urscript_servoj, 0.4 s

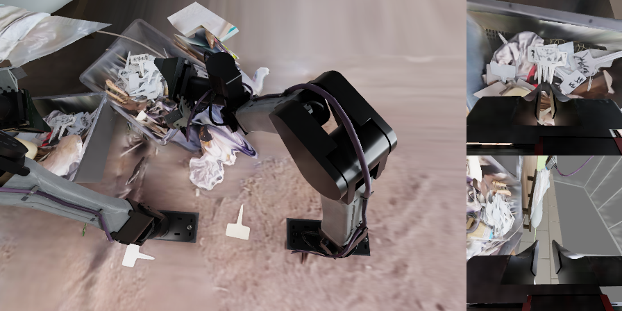R joints 42 121 66 56 -38 -99, 376 214 184, 17 99 2, -18 1 98, 30. L joints 57 119 105 -64 12 46, 243 581 95, 29 5 -96, 17 -99 0, 18. Camera 40 -7 573, 29 7 -95, 6 -100 -5
servoj([0.7361, 2.1178, 1.1602, 0.9799, -0.6695, -1.7307]) # right
rq_move(167) # right
servoj([0.9971, 2.0849, 1.8352, -1.1180, 0.2181, 0.7970]) # left
rq_move(201) # left

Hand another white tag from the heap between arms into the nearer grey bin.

rq_move(166) # right
servoj([0.8634, 2.0536, 2.0550, -1.3287, 0.1755, 0.6715]) # left
